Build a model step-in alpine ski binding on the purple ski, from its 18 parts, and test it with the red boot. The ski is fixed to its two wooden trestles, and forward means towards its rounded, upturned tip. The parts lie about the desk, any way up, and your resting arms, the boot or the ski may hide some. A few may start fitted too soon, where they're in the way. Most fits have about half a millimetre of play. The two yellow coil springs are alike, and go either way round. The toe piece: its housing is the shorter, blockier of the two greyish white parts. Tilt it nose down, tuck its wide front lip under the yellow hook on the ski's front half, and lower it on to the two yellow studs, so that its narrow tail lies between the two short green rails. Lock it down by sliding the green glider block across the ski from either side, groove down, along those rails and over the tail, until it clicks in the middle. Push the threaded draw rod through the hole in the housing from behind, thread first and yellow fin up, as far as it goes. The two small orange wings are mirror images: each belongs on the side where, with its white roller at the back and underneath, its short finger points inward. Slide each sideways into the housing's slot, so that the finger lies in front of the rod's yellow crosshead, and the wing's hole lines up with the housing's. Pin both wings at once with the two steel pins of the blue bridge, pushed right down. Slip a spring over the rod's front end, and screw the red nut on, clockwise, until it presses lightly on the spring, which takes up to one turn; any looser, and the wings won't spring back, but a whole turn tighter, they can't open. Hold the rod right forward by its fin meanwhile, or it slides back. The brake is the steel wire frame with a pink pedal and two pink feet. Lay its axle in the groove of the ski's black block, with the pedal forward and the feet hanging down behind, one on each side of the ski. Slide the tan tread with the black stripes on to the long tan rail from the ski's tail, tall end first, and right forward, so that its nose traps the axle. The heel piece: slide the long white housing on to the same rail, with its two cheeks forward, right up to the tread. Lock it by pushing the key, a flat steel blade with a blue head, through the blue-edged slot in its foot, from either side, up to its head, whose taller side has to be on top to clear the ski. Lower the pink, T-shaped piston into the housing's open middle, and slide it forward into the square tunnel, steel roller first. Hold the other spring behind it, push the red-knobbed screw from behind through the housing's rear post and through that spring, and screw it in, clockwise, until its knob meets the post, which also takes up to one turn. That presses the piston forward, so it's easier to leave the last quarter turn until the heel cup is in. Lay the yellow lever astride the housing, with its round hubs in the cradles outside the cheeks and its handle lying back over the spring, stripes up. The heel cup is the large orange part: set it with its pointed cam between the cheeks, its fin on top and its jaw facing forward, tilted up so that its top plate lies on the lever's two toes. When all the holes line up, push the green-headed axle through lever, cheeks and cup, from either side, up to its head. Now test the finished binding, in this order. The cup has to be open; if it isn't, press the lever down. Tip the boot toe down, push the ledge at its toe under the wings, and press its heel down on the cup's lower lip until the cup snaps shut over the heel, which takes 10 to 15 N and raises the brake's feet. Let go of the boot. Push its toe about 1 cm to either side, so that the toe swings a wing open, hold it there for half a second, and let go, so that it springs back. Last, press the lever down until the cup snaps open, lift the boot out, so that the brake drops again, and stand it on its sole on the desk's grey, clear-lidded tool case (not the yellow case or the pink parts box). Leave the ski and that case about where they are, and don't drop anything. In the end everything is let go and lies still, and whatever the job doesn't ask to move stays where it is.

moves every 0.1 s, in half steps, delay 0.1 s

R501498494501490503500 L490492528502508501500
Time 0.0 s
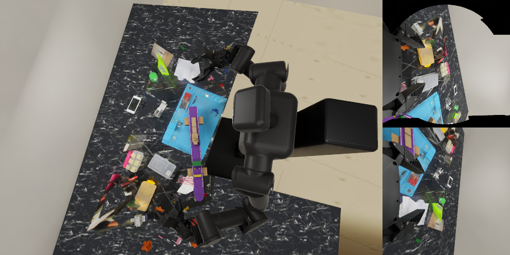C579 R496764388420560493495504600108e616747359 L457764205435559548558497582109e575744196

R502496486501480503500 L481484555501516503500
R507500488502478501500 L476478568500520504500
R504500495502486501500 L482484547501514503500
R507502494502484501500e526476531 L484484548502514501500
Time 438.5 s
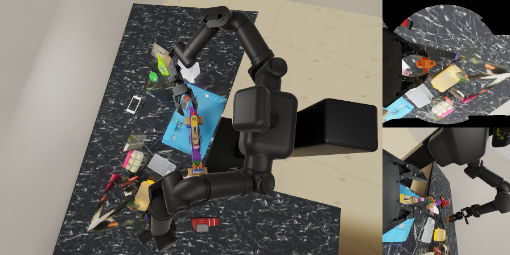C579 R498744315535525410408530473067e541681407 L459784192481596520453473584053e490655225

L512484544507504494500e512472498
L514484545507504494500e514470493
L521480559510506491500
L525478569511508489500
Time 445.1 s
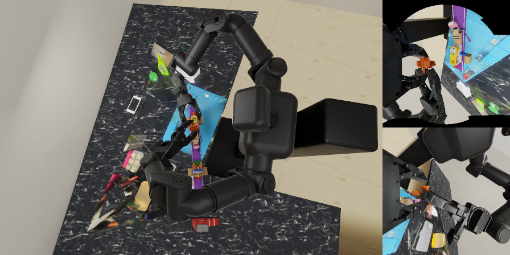C579 R504748301535525410408530473067e537682404 L506750303554557562460453579053e491651224

R504504491
R502502494
hold
hold
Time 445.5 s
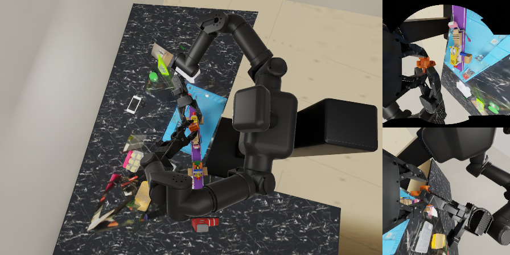C579 R504748300535525410409530473067e537683404 L506750303554557562460453579053e491651224

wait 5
R500500500501500498494
R500500500501500498494
R500498500500500500488
R500498500500500500488
R497498501500500500488
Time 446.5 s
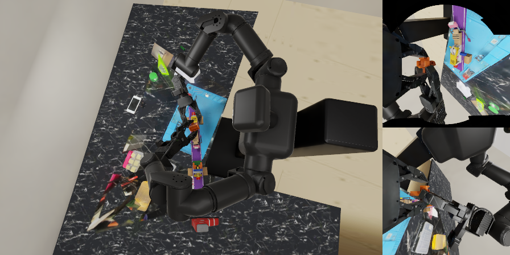C579 R505748300536525410409531473056e537683404 L506750303554557562460453579053e491651224

R497498501500502500488
R499498502500500500488
R499498502500500500488
R499498502500500500494
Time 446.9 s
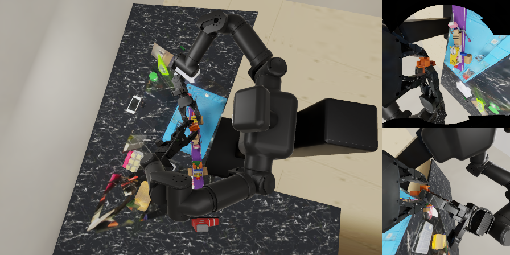C579 R504749300535525410409531473052e537682404 L506750303554557562460453579053e491651224

R499498502500500500494
R499498502500500500494
R499498502500500500504
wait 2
L500500500500500500514
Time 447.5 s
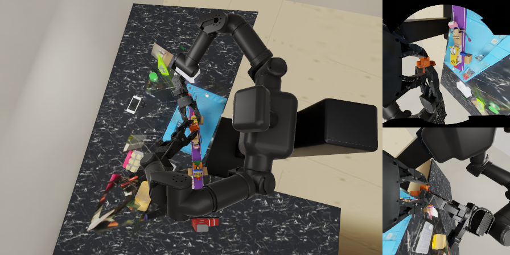C579 R504748300535526410409531473052e537682404 L506750303554557562460453579053e491651224

L499500497500500500513
L501498498500500500510
hold
hold
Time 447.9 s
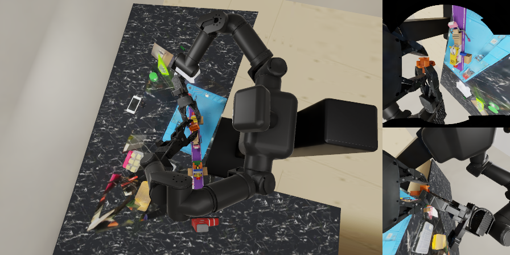C579 R504748300535526410409531473052e537682404 L505750303554557562460452578064e492651223

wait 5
L486486483
L471470466
L457464462
L459464463
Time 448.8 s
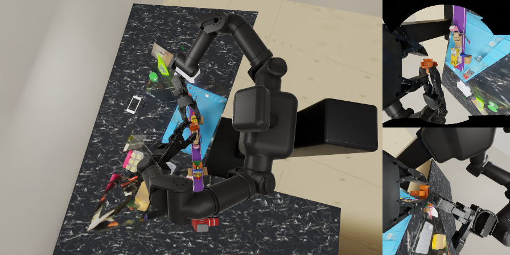C579 R504748300535526410409531473052e537682404 L502745297555556562460453579065e493650221

L474480478
L488496493
hold
hold
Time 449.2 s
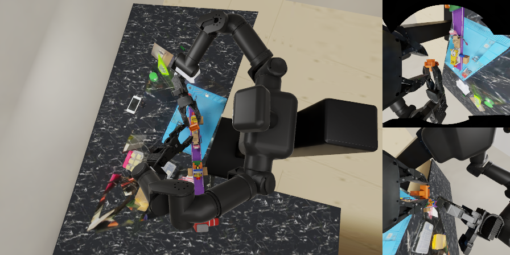C579 R504748300535526410409531473052e537682404 L499742294554557562460453579065e494648218

R504526486508506512500 L492482499502488490500
R506554475518510523500 L487462499503476477500
R514560471522508525500 L487462495503472473500
R514558471525508524500 L490466493502472475500
R515558469525508524500 L492472494502474475500
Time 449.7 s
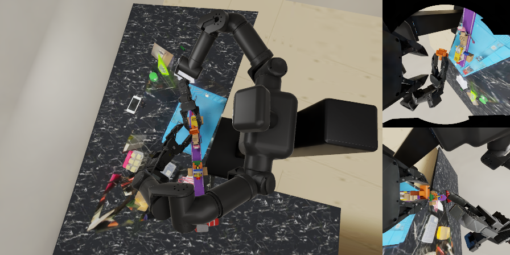C579 R505761295521545413403517486052e536681403 L496734295550545574438459567065e495647216

R515558469524508525500 L492476494503474473500e510502467
R517562475521506522500 L492488494502474475500e508510460
R518566479518504519500 L491492496504474476500
R514548487511502511500 L496498498503484484500
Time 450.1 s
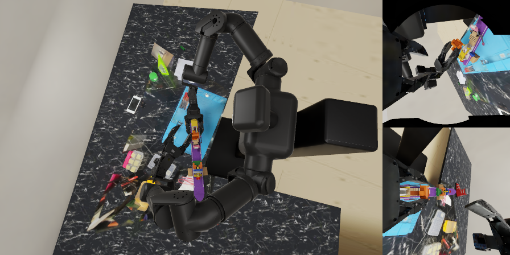C579 R505773290505560420400501494052e534680401 L493730294542535584420471552065e497648211

R514536497e495524496 L496504498503482482500
R504540506 L491504501504474476500
R500528504 L493508495504472471500e507520464
R502510501 L493510495503472473500e507520462
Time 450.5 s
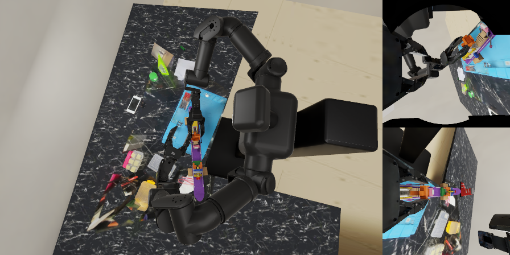C579 R507780290505562421400500494052e532683400 L491731294532527591409483537065e497650207

L492510499503472473500
L490512498504474471500
L491518496504474471500
L493520497504472471500
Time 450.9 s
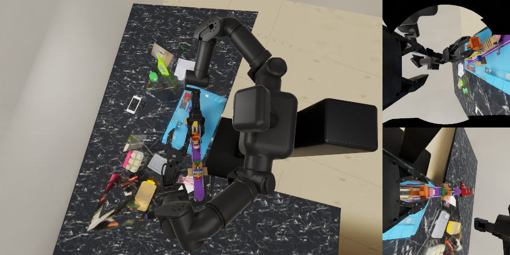C579 R507780290505561421400500494052e532684400 L488732293518519597402501518065e498654202

L493522497503472473500
L493524497503472473500
L493526497505472472500e504532471
L494526498505472472500e505534472
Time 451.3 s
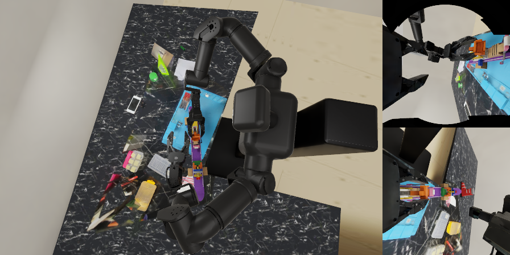C579 R507780290505562421400500494052e532684400 L485737293500515599402520497065e498659198

L492526499504472471500
L492526499504474471500
L492530499505472472500
L494534499505472474500
